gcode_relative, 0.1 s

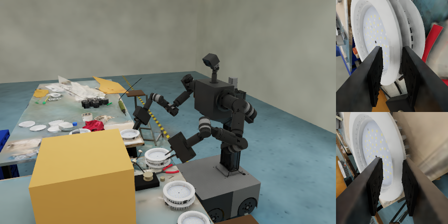R 674 -128 37, 61 39 -69, -61 -32 -73, 19. L 625 419 79, 43 -61 -66, -37 55 -75, 19. Base. Head 0 34. Camera 1131 1626 828, -36 -87 -34, -92 38 0

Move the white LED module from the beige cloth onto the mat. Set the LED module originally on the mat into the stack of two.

T1 G91 G1 X-3.5 Y-0.7 Z4.2 A0.0 B0.0 C0.0 S25.1
T2 G91 G1 X-1.8 Y2.7 Z2.9 A0.0 B0.0 C0.0 S24.9
